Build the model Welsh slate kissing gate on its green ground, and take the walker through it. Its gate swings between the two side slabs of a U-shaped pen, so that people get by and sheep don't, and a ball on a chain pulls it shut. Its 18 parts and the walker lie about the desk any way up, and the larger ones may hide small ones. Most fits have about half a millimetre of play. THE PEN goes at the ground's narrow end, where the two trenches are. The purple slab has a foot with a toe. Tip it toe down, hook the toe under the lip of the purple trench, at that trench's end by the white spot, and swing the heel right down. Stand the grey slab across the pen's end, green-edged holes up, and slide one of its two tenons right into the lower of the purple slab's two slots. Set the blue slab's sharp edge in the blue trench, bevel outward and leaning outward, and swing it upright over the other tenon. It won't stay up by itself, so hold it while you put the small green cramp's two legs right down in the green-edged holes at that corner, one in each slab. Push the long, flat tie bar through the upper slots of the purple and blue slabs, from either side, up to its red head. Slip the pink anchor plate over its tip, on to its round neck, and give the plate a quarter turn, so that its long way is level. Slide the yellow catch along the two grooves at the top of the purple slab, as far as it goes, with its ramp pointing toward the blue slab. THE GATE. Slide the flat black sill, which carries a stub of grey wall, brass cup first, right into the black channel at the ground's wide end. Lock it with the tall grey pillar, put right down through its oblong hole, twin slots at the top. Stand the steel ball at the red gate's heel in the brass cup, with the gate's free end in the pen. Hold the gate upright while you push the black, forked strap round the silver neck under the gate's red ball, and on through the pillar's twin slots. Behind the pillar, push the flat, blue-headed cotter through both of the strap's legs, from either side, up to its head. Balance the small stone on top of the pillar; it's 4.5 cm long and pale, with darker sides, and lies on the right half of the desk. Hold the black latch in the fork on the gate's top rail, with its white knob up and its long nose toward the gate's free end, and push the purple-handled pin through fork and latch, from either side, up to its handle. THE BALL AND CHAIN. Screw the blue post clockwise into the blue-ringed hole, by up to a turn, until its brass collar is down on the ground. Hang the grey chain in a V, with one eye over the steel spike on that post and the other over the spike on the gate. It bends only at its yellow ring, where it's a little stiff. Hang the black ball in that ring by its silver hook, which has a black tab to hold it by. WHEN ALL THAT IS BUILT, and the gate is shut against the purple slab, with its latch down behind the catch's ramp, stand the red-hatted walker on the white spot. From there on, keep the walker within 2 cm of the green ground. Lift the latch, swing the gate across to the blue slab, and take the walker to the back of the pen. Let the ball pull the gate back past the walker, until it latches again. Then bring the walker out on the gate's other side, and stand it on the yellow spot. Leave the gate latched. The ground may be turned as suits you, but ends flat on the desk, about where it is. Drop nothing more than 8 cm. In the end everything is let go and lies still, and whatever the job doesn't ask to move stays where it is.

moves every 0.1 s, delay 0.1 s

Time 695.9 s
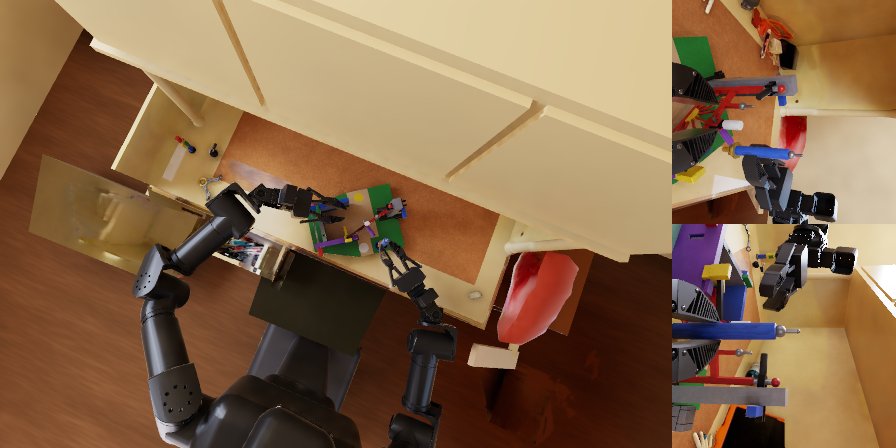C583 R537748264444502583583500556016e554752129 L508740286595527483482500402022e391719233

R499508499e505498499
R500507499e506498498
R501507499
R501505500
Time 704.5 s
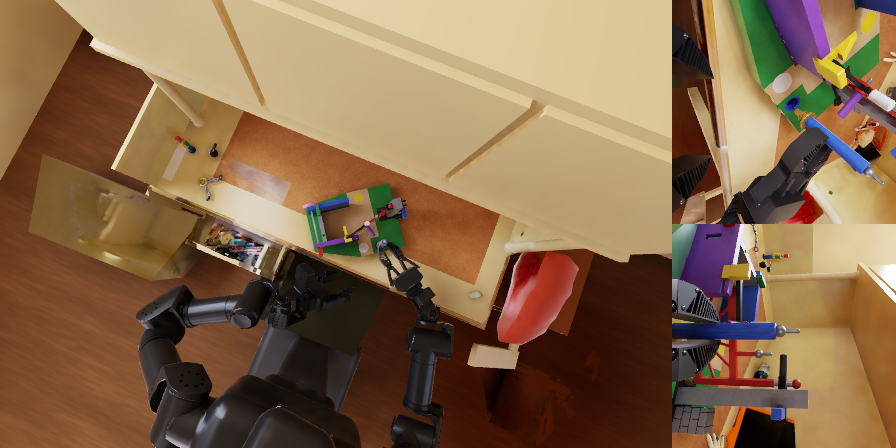C583 R537754264444503583583500556016e555752128 L512763237577556530562444445070e381740206

L501504499
L501504499
L501504499
L501503499
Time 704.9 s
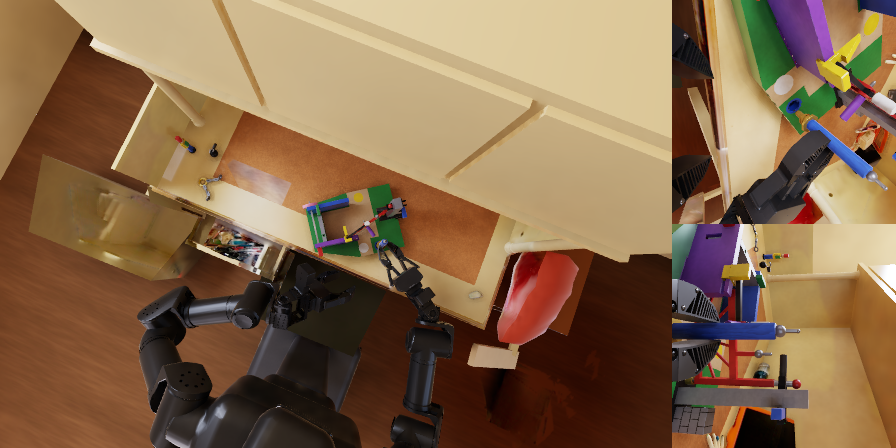C583 R537754264444503583583500556016e555752128 L512764237577556531563444446070e382740206

L500501498
L500500499
hold
R500500500501500501490
R500500500502501502490
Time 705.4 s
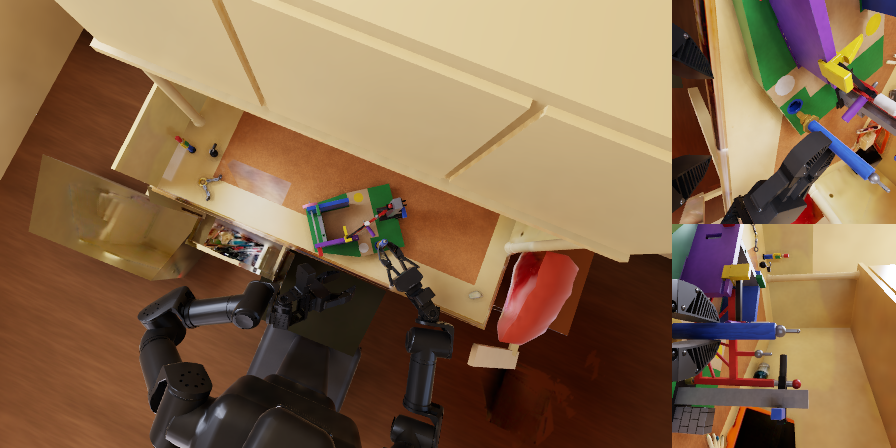C583 R537754264444502583583500556016e555752128 L512765237577557531563444446070e382740206

R500501500503501502490
R500501500503501502490
R501502500502501502490
R500503499
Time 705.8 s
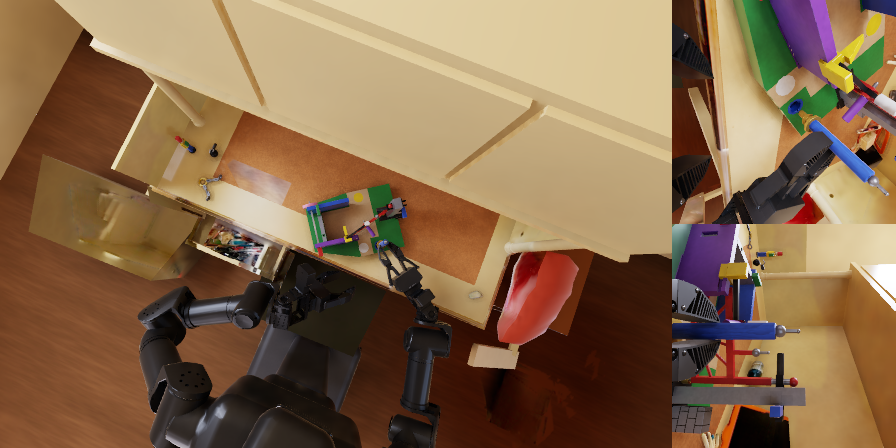C583 R537754264445498584584500555016e553753129 L512765237577557531563444446070e382740206

R500504499502501501490
R500502500
R500502500e504499499
Re505498499
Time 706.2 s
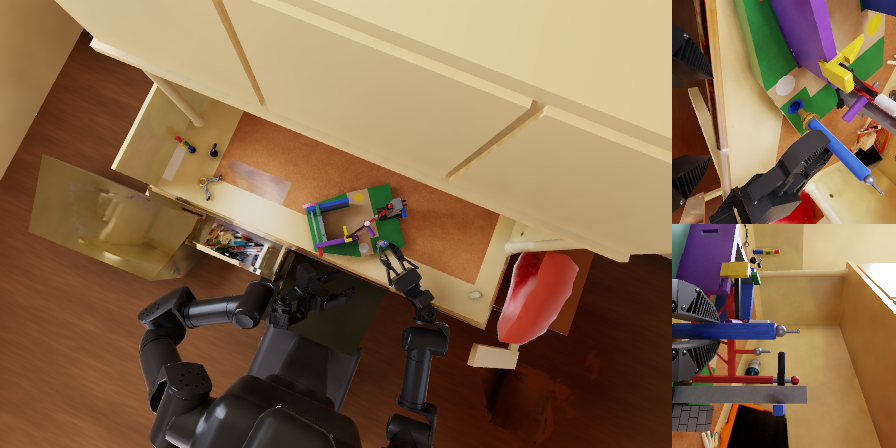C583 R538755264446496584584500554016e552753129 L512765237577557531563444446070e382740206

hold
hold
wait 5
R499502500
R499504500
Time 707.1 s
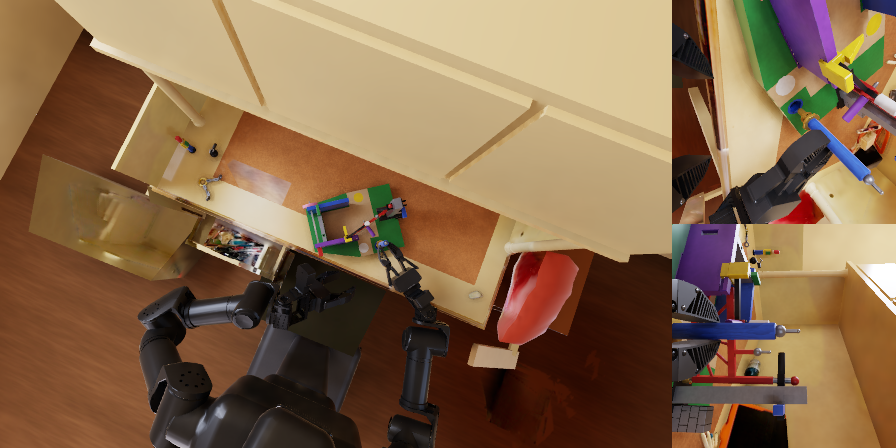C583 R537755264446495584584500554016e553753128 L512765237577557531563444446070e382740206

R499504500
R499504500
R499504500
R499504500
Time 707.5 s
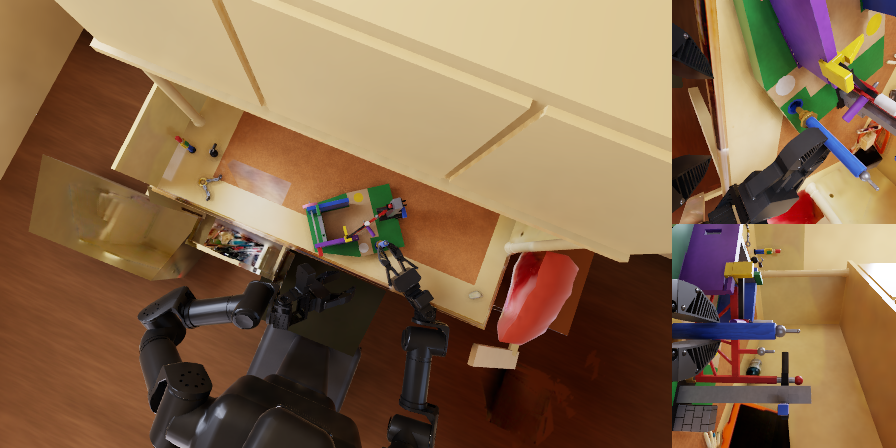C583 R538757264446495584584500554016e553753129 L512765237577557531563444446070e382740206

R499504500
R498503500e505498501
R498503500e505498500
R499503500
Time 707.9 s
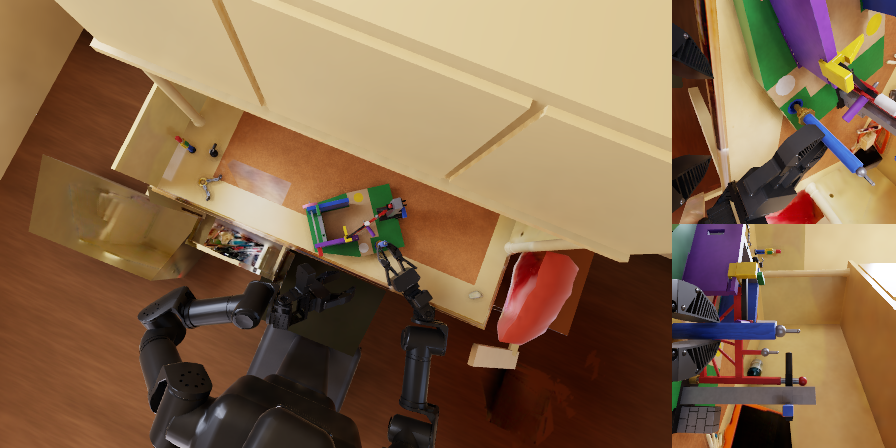C583 R537758264446495584584500554016e553753129 L512765237577557531563444446070e382740206

R500503500
R500503500
R499503500
R499502500
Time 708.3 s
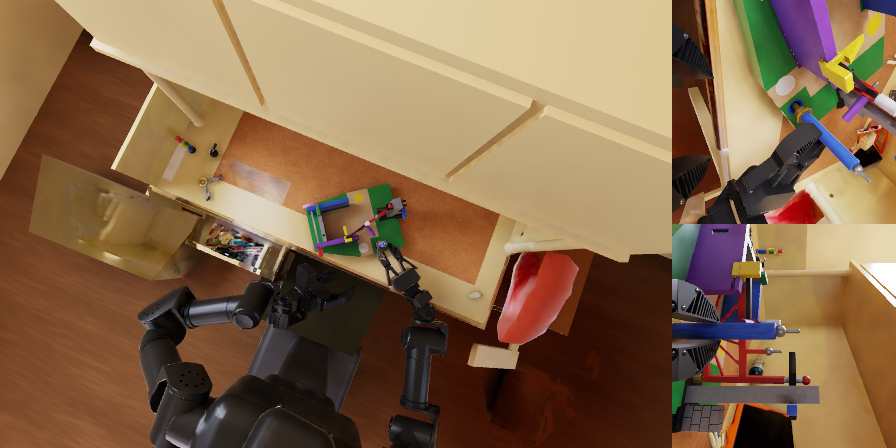C583 R538759264446496584584500554016e554752129 L512765237577557531563444446070e382740206

R498502500
R499503500
R499503500
R499503500
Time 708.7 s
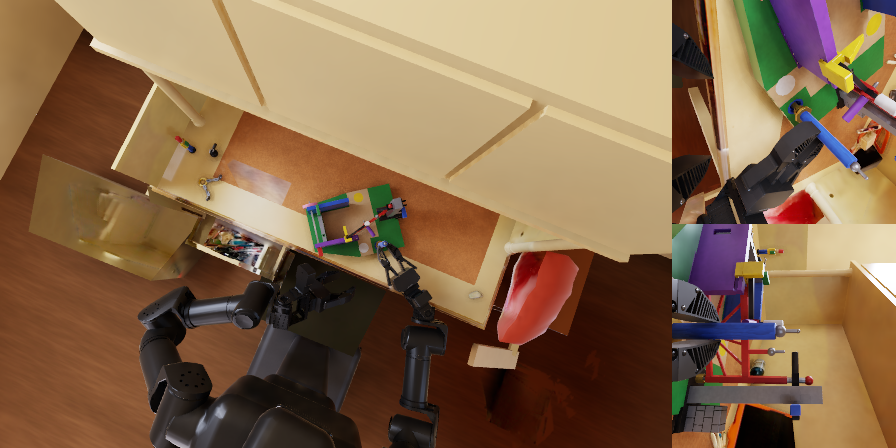C583 R538760264446496584584500554016e553753129 L512765237577557531563444446070e382740206

R498502500
R498501500
hold
hold
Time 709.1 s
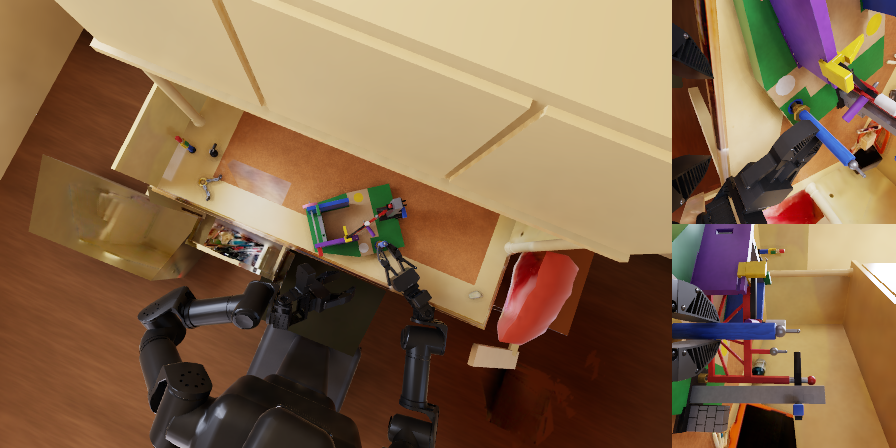C583 R537761264446496584584500554016e553753129 L512765237577557531563444446070e382740206

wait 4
R500501500
R500502500
R500503500500499500490
R500503500
R501502501
R501502500
